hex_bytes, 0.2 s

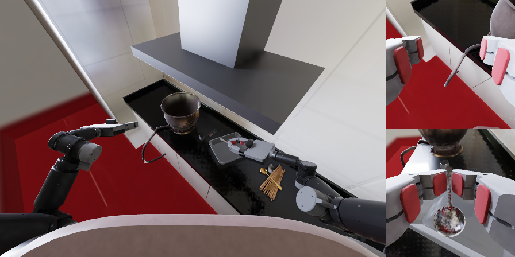R 240 755 501, -63 48 61, 72 7 69, 11. L -422 609 543, -2 66 75, 100 4 -1, 106. Base. Camera 895, -1 77 64, 100 1 0

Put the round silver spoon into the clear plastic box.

8767EB87588771D6FBE5C80080080080080080000C800800800
